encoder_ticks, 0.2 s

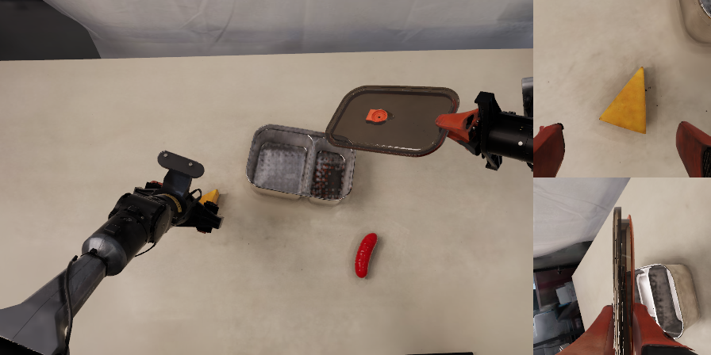R joints -22 100 -70 65 67 -18, 406 -292 244, 56 65 -52, -28 -44 -85, 14. L joints -23 95 -50 -1 25 0, 335 158 92, 40 -15 -91, -38 -93 -2, 80. Camera 62 22 865, 38 -1 -92, -3 -100 0
1799,3186,1253,2786,2807,1840,14,1790,3129,1485,2042,2334,2053,80

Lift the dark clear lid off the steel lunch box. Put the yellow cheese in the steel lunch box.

1736,3185,1258,2793,2789,1830,7,1792,3121,1491,2044,2324,2046,80
